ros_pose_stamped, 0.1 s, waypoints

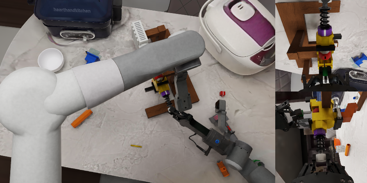R 368 -66 186, 44 90 2, -3 3 -100, 22. L 494 -1 246, 22 13 -97, -49 87 0, 10. Camera 178 29 949, 30 5 -95, 16 -99 0
right_pose: {position: {x: 0.3684, y: -0.0662, z: 0.1857}, orientation: {x: -0.680, y: 0.173, z: -0.147, w: 0.698}}
right_gripper: {position: 0.0220}
left_pose: {position: {x: 0.4940, y: -0.0008, z: 0.2456}, orientation: {x: -0.249, y: 0.960, z: 0.034, w: 0.125}}
left_gripper: {position: 0.0103}

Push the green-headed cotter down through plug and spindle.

right_pose: {position: {x: 0.3739, y: -0.0663, z: 0.1847}, orientation: {x: -0.680, y: 0.174, z: -0.149, w: 0.696}}
right_gripper: {position: 0.0000}
left_pose: {position: {x: 0.4943, y: -0.0006, z: 0.2456}, orientation: {x: -0.247, y: 0.960, z: 0.038, w: 0.127}}
left_gripper: {position: 0.0000}
